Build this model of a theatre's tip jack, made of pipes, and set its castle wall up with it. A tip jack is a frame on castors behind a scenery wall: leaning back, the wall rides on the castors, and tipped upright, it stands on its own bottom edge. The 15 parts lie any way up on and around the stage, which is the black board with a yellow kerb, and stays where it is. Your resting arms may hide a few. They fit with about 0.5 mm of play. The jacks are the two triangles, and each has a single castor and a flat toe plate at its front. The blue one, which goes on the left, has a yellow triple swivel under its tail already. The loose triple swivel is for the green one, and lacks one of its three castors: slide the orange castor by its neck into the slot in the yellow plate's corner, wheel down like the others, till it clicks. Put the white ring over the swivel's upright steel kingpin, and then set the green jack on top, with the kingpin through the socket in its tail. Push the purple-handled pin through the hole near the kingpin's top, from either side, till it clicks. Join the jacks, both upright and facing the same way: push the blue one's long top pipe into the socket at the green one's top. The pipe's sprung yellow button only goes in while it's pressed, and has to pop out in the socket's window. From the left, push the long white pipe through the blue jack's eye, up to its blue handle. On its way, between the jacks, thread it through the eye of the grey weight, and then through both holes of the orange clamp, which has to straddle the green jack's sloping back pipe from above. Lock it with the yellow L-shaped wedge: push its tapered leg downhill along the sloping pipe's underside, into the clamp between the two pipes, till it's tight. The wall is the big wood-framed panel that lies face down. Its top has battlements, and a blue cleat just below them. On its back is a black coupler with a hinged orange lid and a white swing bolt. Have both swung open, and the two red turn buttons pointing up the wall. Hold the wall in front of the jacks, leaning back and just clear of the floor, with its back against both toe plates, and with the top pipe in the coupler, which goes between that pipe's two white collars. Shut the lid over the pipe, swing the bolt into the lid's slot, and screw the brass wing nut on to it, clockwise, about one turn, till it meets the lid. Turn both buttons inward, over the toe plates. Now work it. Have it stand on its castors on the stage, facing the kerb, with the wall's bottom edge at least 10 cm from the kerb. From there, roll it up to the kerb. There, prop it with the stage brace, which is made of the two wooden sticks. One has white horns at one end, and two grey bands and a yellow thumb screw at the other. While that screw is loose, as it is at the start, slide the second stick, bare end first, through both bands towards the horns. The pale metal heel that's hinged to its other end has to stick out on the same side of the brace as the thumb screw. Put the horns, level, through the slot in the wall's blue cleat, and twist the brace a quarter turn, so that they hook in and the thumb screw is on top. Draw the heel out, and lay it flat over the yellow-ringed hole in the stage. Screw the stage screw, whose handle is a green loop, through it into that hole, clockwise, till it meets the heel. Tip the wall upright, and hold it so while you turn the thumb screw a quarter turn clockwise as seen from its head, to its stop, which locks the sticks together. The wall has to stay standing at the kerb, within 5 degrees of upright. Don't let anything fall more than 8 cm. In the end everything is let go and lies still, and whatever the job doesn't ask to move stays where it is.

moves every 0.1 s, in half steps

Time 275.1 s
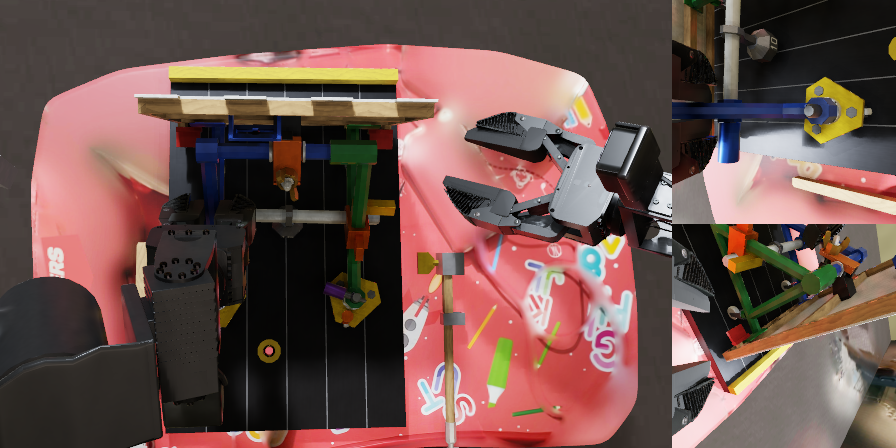C580 R542685298424555535543500590045e603623195 L479686284499587550400500498014e403604226

L500498532
L501498528
L501498522
L501498520
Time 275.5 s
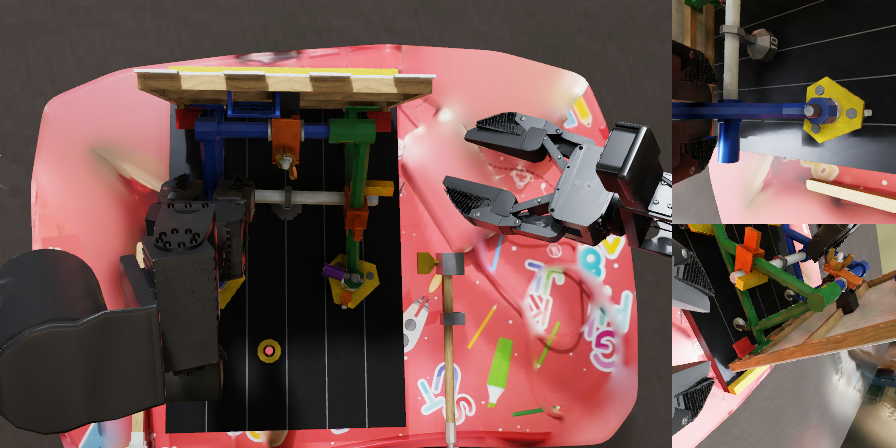C580 R542685298424555535543500590045e603623195 L478686290499587550400500498014e404603228

L503498514
L503500512
L503500514
L503500514
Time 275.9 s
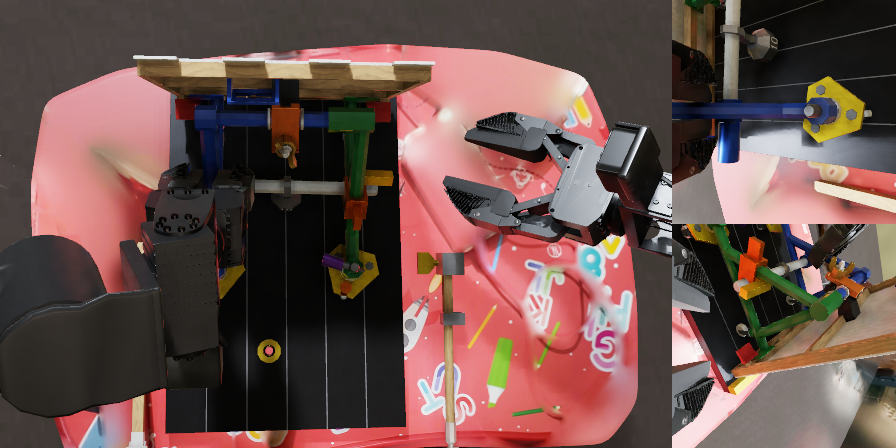C580 R542685298424555535543500590045e603623195 L478686293499587550400500497014e405602229

L503502514
L502502508
hold
hold
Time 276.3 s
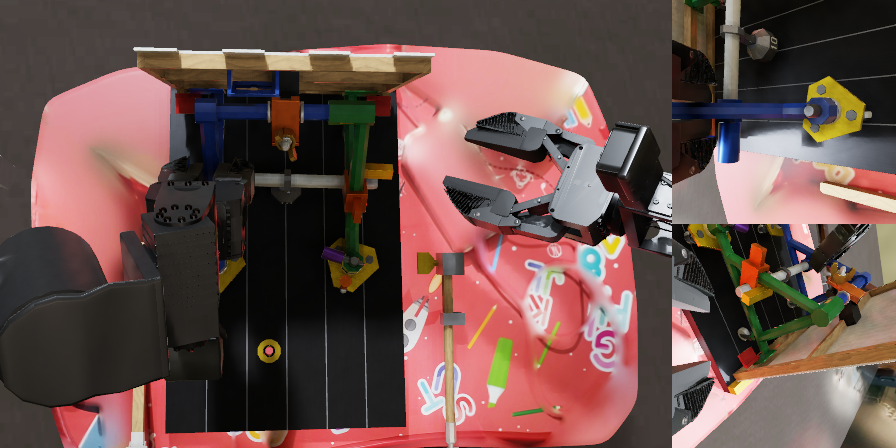C580 R542685298424555535543500590045e603623195 L478686294499586550400500497014e405602229

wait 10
R501504488495494488500 L504502500500502500516
R505508476491488476500 L504502500500502500516
R501502474491484472500 L503478486494502494513
R497504474491484472500 L505452474487504489506
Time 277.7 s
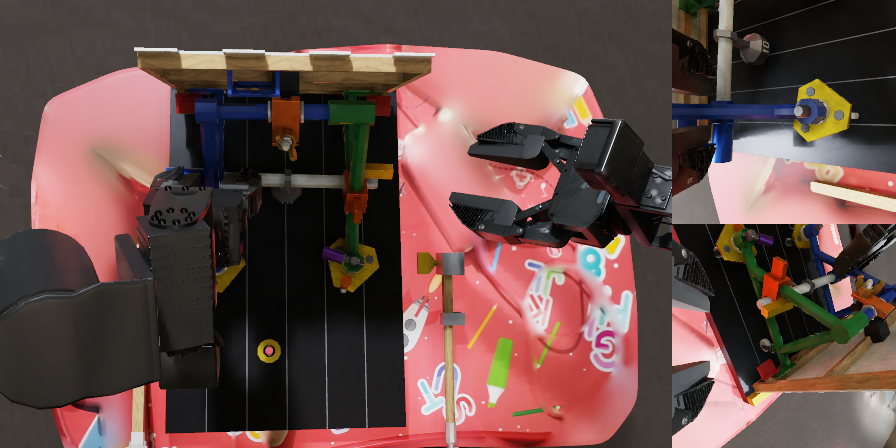C580 R544687294432569526536500593045e606619197 L479685291502589546400503499027e403601229

R497504474491484472500 L501452482483504481500
R497504472489484473500 L501468490479504473500
R495500484521454475500 L496478490475504473500
R494496496553422481500 L492480492475502475500
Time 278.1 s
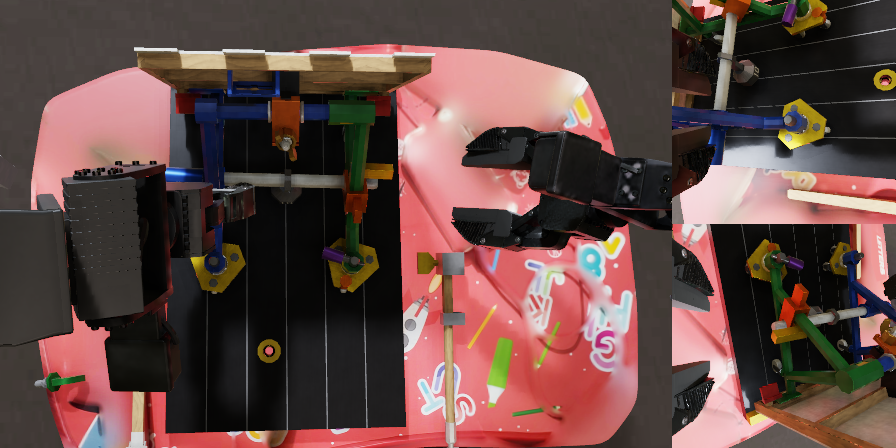C580 R543687291442579517509485599045e609615202 L479680286520594529402521500028e397595227

R502506492559416483500 L494482492477500473500
R504510494561416483500 L494484490477500473500
R504506496559416483500 L491488488475500473500
R506504498559416481500 L491488488475498473500
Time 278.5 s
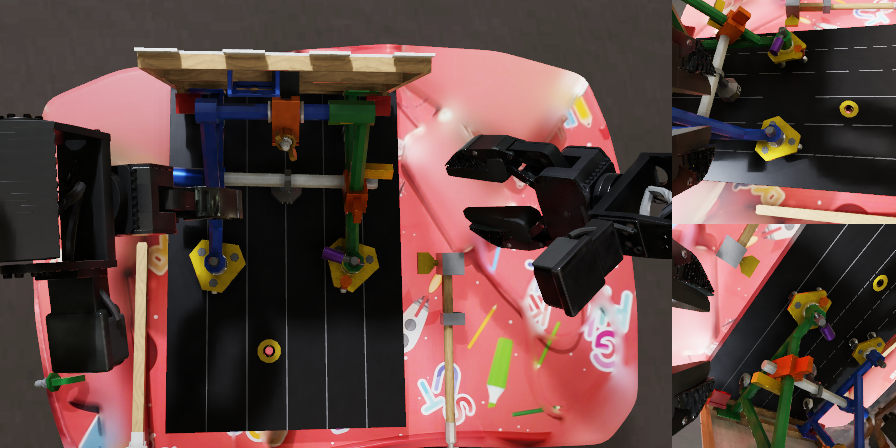C580 R544688290442580517447448567045e611610207 L478678281540591510409541495028e394592225

R504502502559416483500 L491490488475496475496
R500500500557418483500 L493490486475494473500
R501500490525446481500 L493492486477492473500
R501500476497476474500 L493496484475492475500
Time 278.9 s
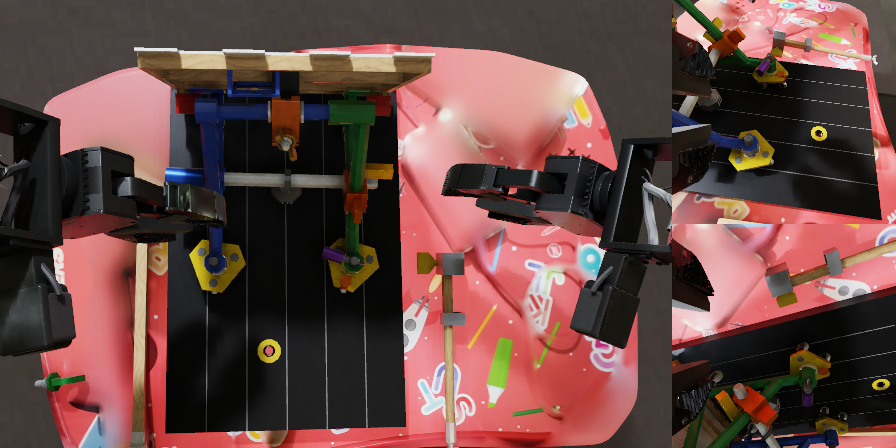C580 R545689288447584512418446518045e609607215 L477676277557582495419556482025e394592225

R501504474491484472500 L493496482475492475500
R497506470489482473500 L497496482475490473500
R499506472489482471500 L497498480473490473500
R501508472489484471500 L495500478473488475500
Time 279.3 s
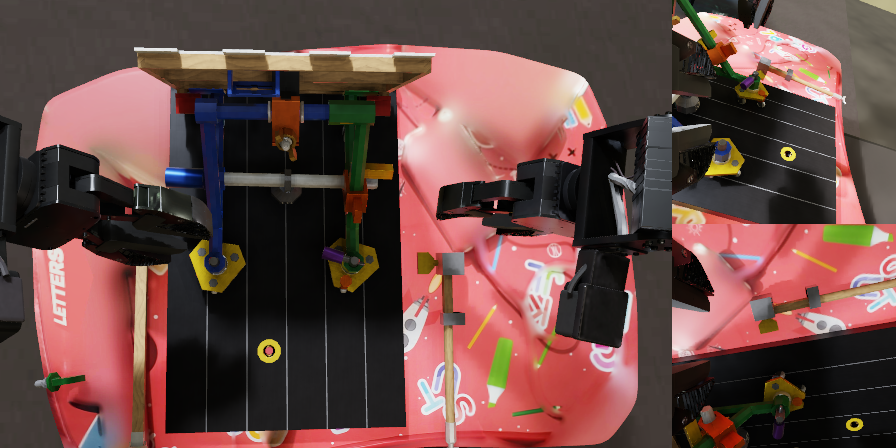C580 R546690283464593501407464513045e606606220 L476675273571569486431564467025e396595226

R501508472489484473500 L497500480475486477500
R501508472489482473500 L495502478475486477500
R503510472489484471500 L497500478475484477495
R503512472489484471500 L497500478473484477495
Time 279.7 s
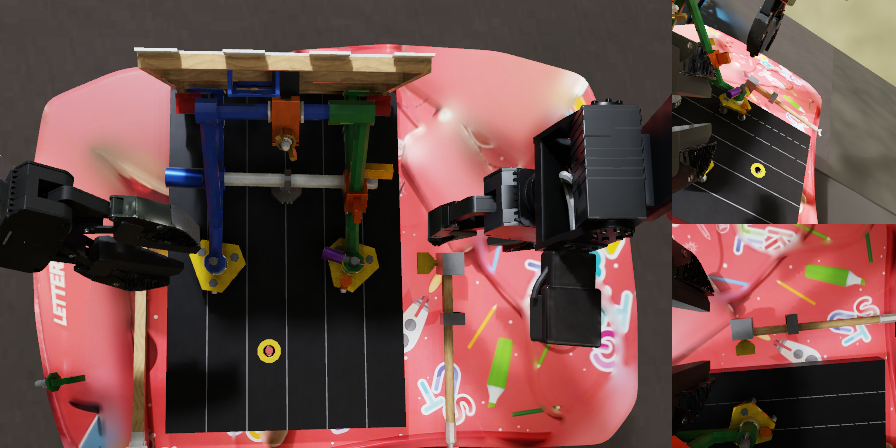C580 R547692276489599489401489502045e599607226 L475674268585550484450567445023e399601225

R501526476489486475500 L497500478473482477495
R501538482491488476500 L497504478475482481500
R503526488493492486500 L495504474473480481500
R502508494 L497502476473480481500
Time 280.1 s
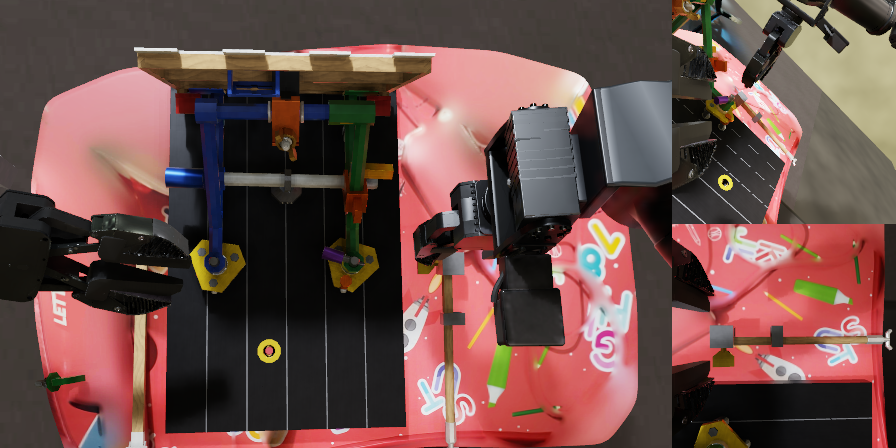C580 R547697273502599483400501496045e593608230 L474674265594533489470561427020e400607221

R504500502 L493504474473480483500
L493504476473478485500e476520451
L495504474473476485500e465512446
L495498478475474485500
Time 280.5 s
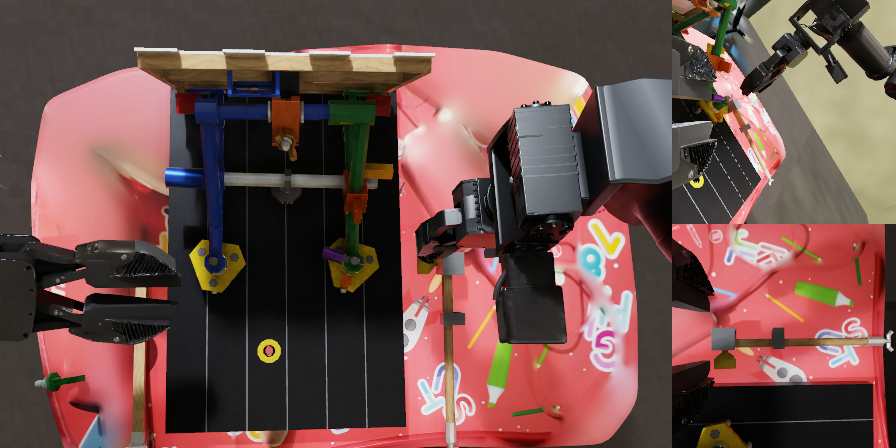C580 R548696273502598483400502496045e593608230 L472674260598521500490548413020e396610212

L495498478475474487500
L495500476473474487500
L495500474473474489495
L495500474474474491495
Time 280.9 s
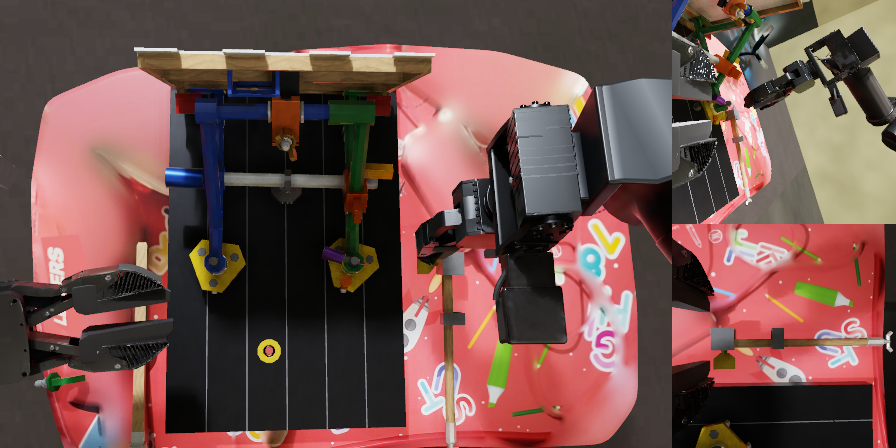C580 R548697273502598483400502496045e593608230 L471674256597515517512530405017e389608203

L495500476474474493500
L495502476474474493500
L495502476476472495500
L497504476476472497500
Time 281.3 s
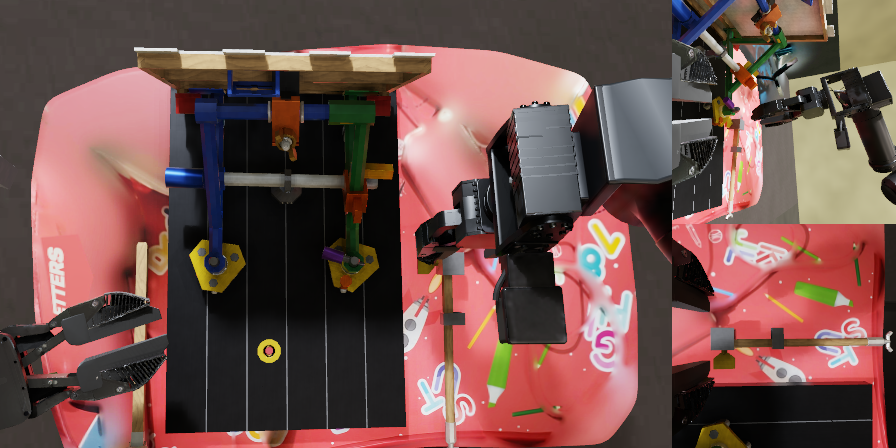C580 R548697273502598483400502496045e593608230 L469675252592516535533512406015e382603195

L497504476474474499500
L495504478474472499500
L495504478474472499500e478474461
L497506476474472501500
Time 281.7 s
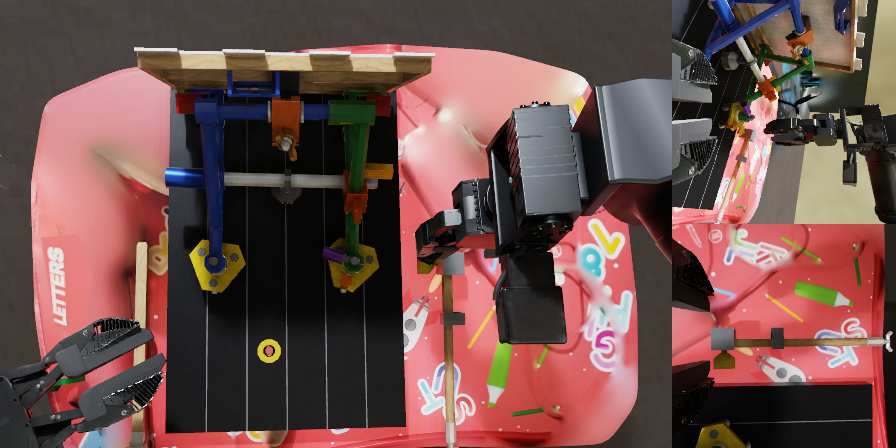C580 R548697273502598483400502496045e593608230 L467677248583525549552494415015e377597188

L497504482476472503495
L497504482476474505495
L497508480474474507500
L497508480474474507500
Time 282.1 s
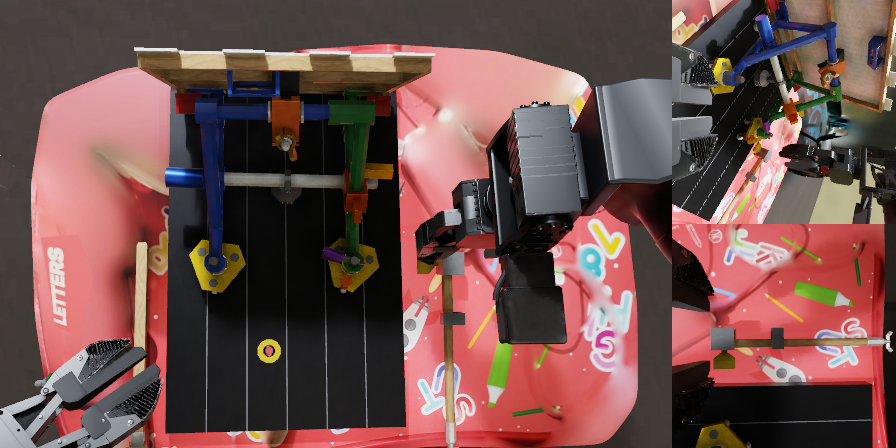C580 R548697273502598483400502496045e593608230 L466680244570539560569483430011e374591183

L499508482476474507500
L499510482476474509500
L499510482475474511500
L499510484475476511500
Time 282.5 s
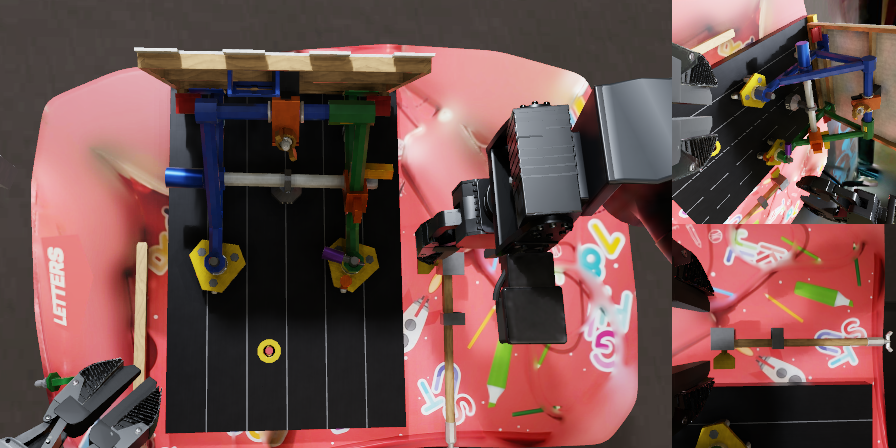C580 R548697273502598483400502496045e593608230 L464683240553557563583478449011e373588181

L501508488477478511500
L502508492477478513500
L504508492477478515500
L506508494477478515500
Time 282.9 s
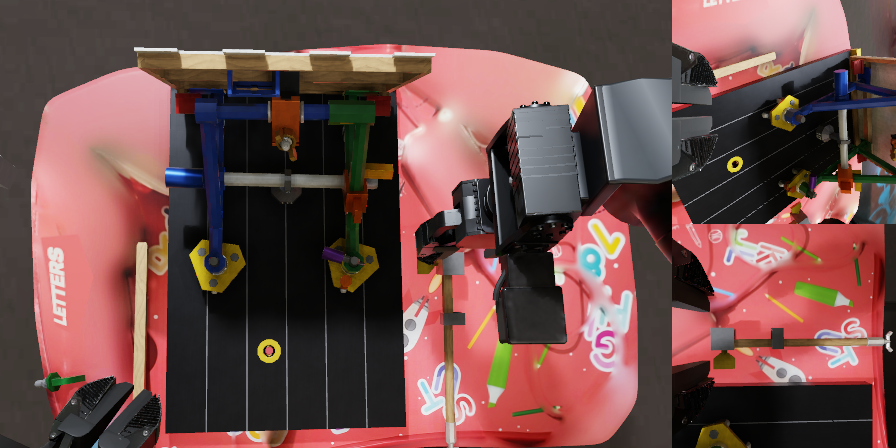C580 R548697273502598483400502496045e593608230 L462687236534574558593482469011e373589183

L506508494477480515500
L506508496477482515500
L508508496477482517500
L508508498479482517500
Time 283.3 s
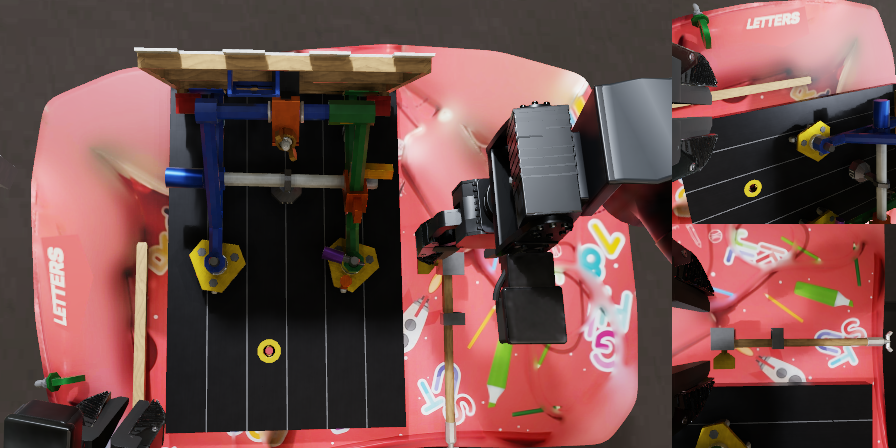C580 R548697273502598483400502496045e593608230 L461691233513588546599492487011e377595189

L508508498477484517500e530546531
L504510498477484519500
L506512500477486519500
L506514498475486519500
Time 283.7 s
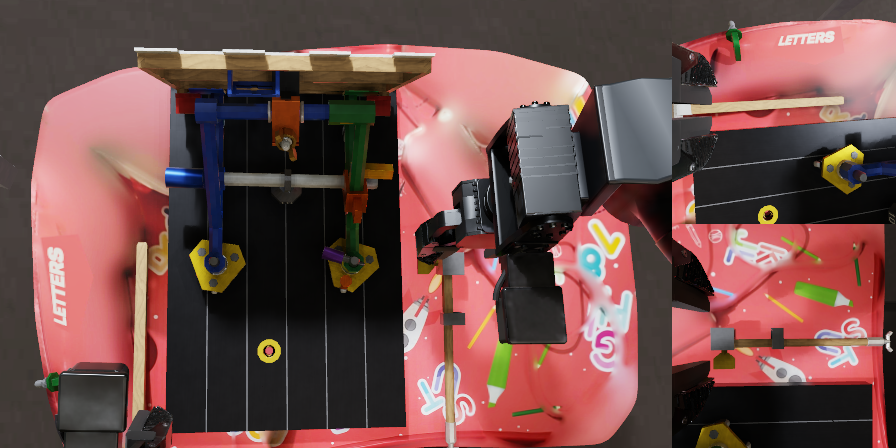C580 R548697273502598483400502496045e593608230 L460694230494596529600506499011e383604196

L504512508485490515500
L506510510492496506500
L502512506494498504500
L502512508494496506500
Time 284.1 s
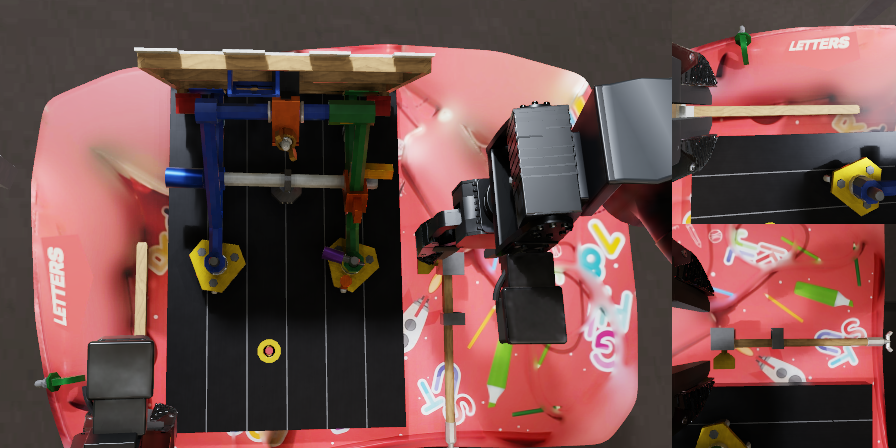C580 R548697273502598483400502496045e593608230 L460697230486597520599513503011e388609200

L504512508494496506500
L504508508496498504500
L502502508
L504498508
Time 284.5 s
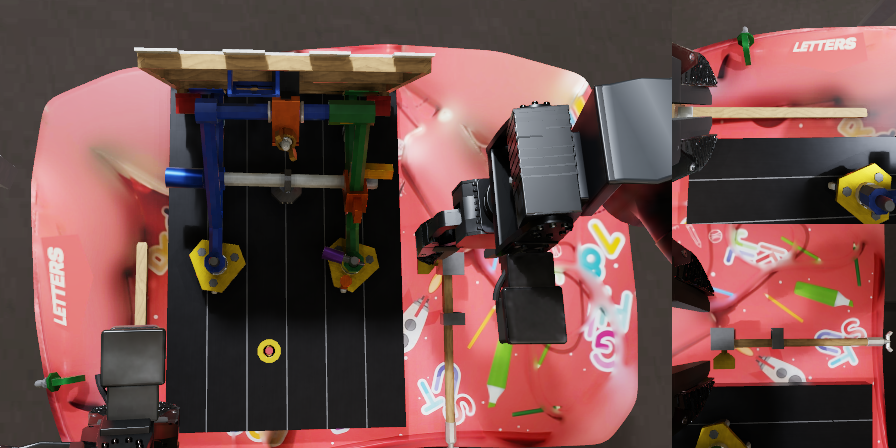C580 R548697273502598483400502496045e593608230 L460699230483597517599516504011e390611202

L504498506
L504498506
L502498504e500494510
L502498504e500494510
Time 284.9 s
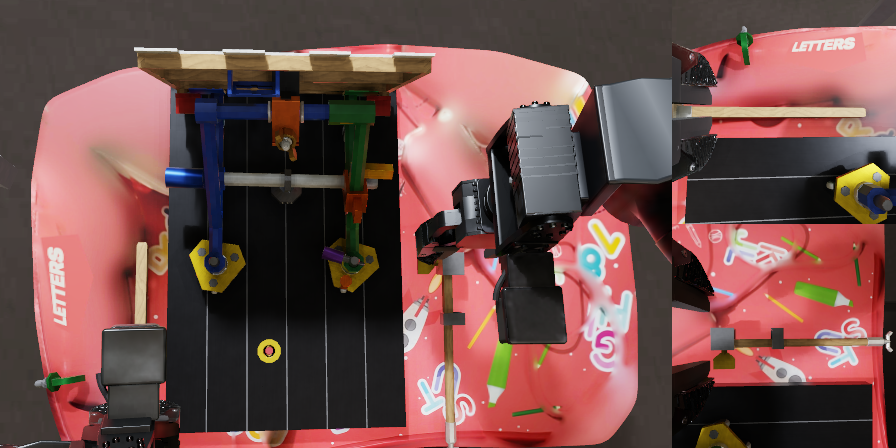C580 R548697273502598483400502496045e593608230 L460699231483597518599517504011e390610203

L502498504
L504498502
L504498502
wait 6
L506468508500504500500
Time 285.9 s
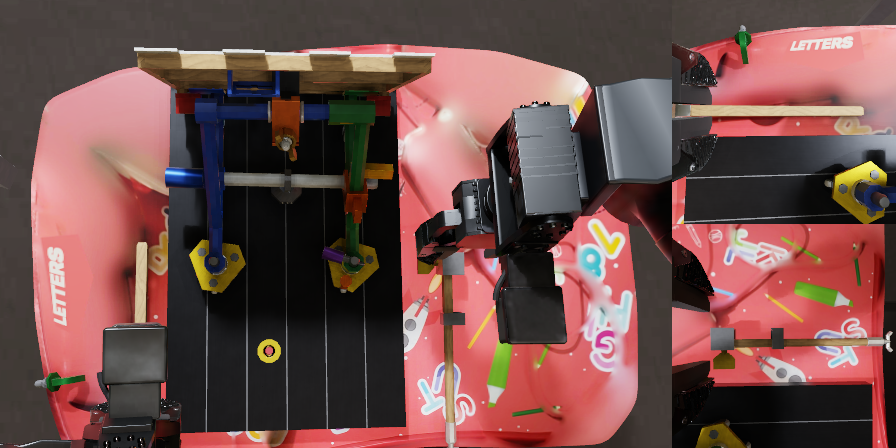C580 R548697273502598483400502496045e593608230 L460698231483597518599516503011e390610204

L513436513500508502500
L509452518502506502500
L502484510
hold
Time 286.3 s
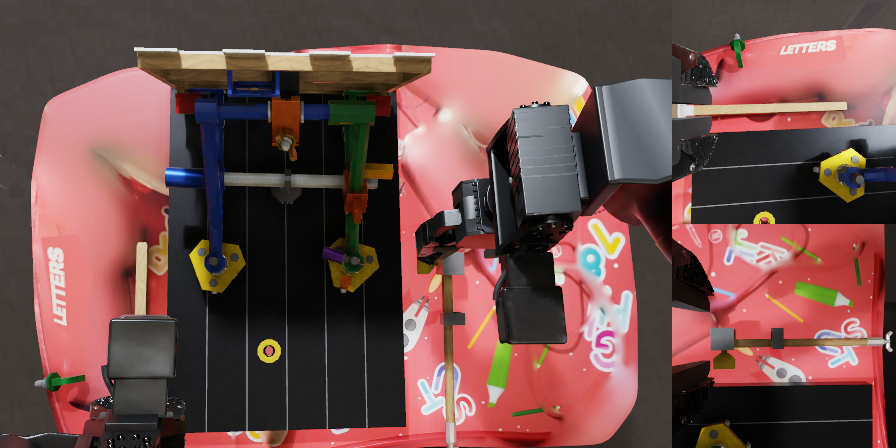C580 R548697273502598483400502496045e593608230 L462690233483597519599517500011e390608206

hold
hold
hold
R498518498502500502500 L492518498498498490510
R498538496 L486534497497494480510
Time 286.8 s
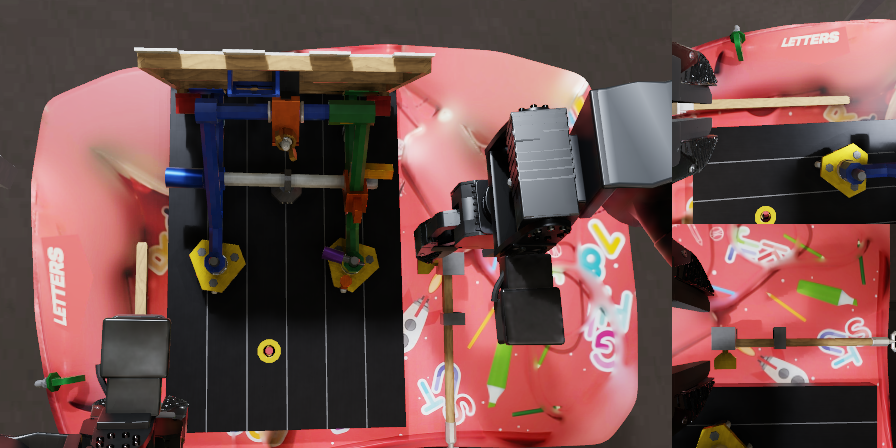C580 R547699273502599484400501495045e592609230 L462693233489598518599511500015e388607205

R498546490 L474542495497490480507
R498544492500500502500 L476542495499490480500
R498532494 L480542501500494490500
R500520494 L486540503
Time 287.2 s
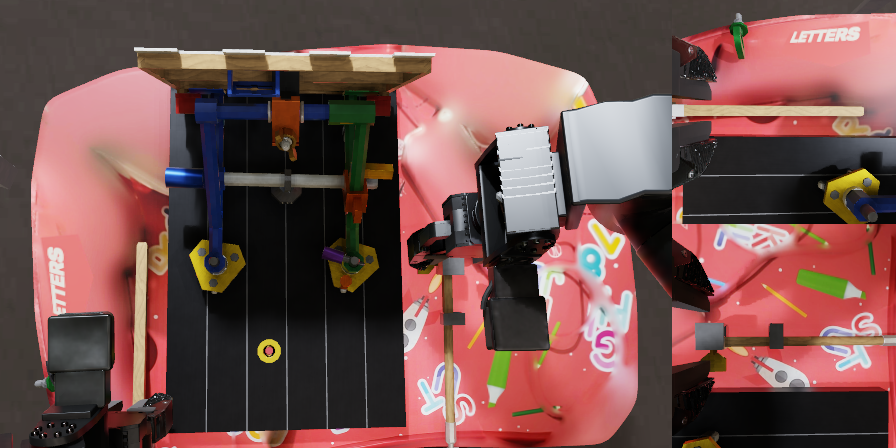C580 R547706273501599484400500495045e590611229 L458701233499599517600500505019e383603199

R500514496 L500534504
R502514494 L502528502
R500510494 L500520502
R500506496 L500516500
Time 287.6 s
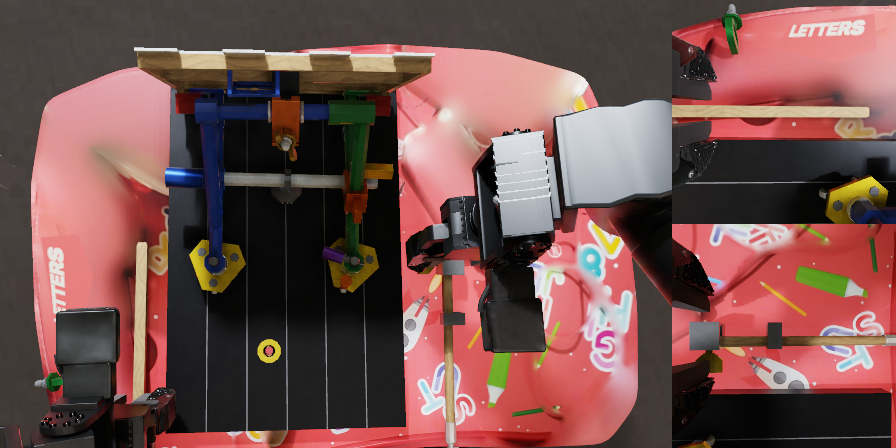C580 R547708272501599484400500495045e589612229 L458706233499599516600500506019e385605200

L500516500
L502514500
L500514500
L502516500
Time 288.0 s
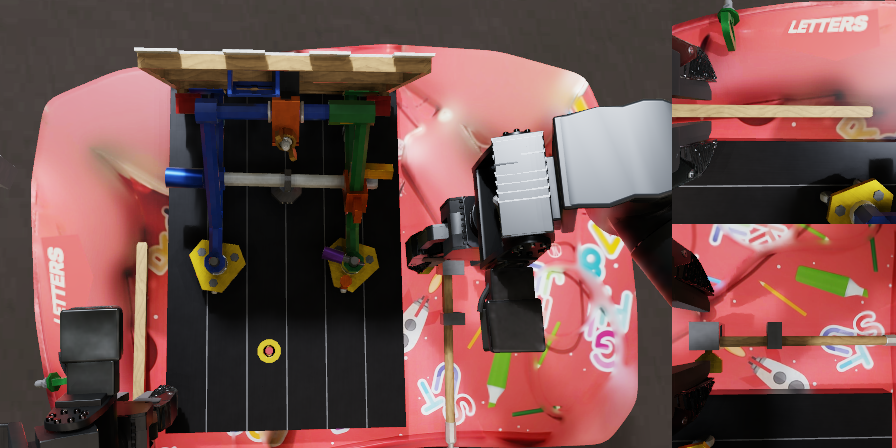C580 R547709272501599484400500495045e589612229 L458708234499599516600500505019e386606200

L500516500
R500502498500500500465 L502508500500500500480
R500500500500500500465 L500504498500500500480
R500500500500500500473 L500502498500500500487
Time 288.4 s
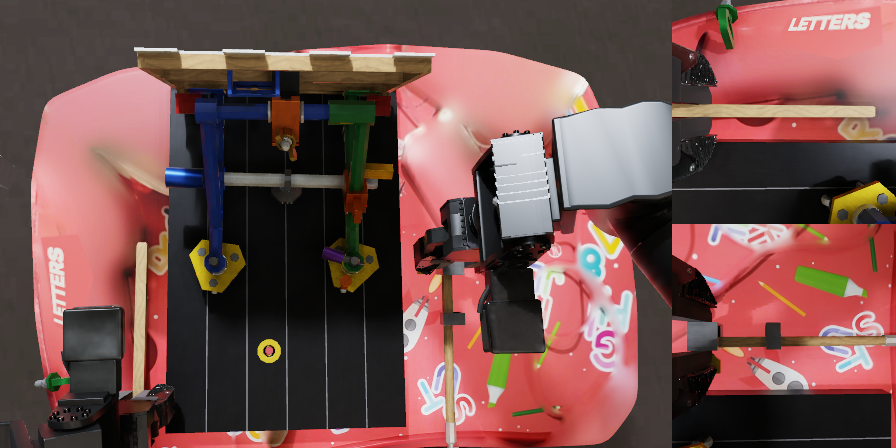C580 R547709272501599484400500495026e589612229 L458710234499599516600500505011e386607200

R500500500500500500485 L500502498500500500489
R500500500500500500485 L500502498500500500489
R500500500500500500485 L500502498500500500489
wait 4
R506470500502502502490
R512440497
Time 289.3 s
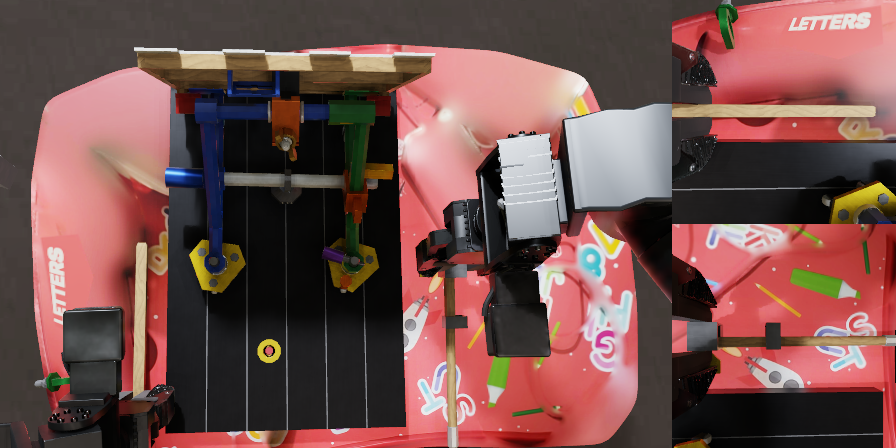C580 R548705271501599484400500496026e592611228 L458710234499599517600500505011e386607200

R512436503504504502490
R516442499508510510490
R532446492513518515490
R544452490515522515490
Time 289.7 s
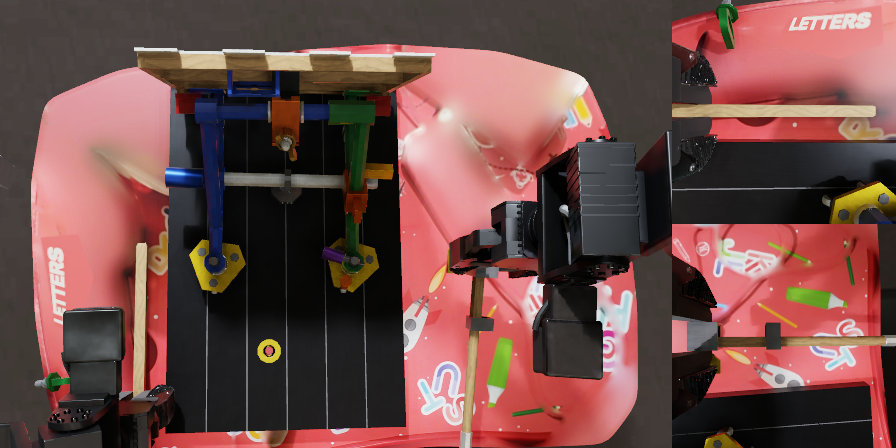C580 R554694270492599491400493506026e606607219 L458710234499599517600500505011e386607200

R535454486515524517490
R537458484515524519490
R541460484517524519490
R543460484517524517490
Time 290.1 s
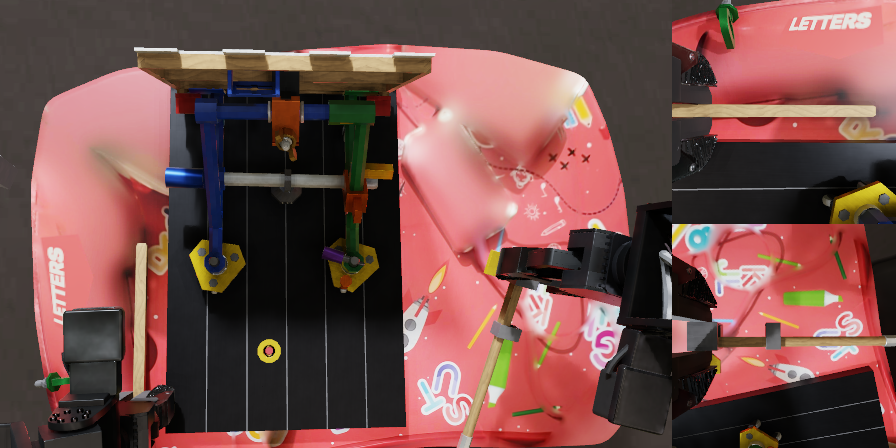C580 R562685267478597505405477522026e621596203 L458710234499599517600500505011e386606200

R543460482515524517490
R537466484513520515490 L502470500500500496490
R533472484511516511490 L502440498500502490490
R527476487510514509490 L498426506503502490490
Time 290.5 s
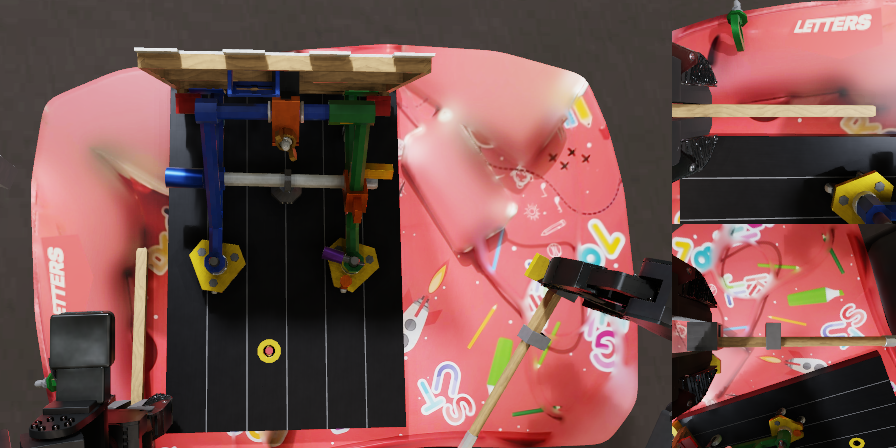C580 R570679265469593518413464533026e630580193 L459703232503599515600496505011e383603199

R516486491495540510490 L508428504503502490490
R502496494479564515490 L522428497501502488490
R500500496479562513490 L522432497501502488490
R502500496477562511490 L532442494503504486490
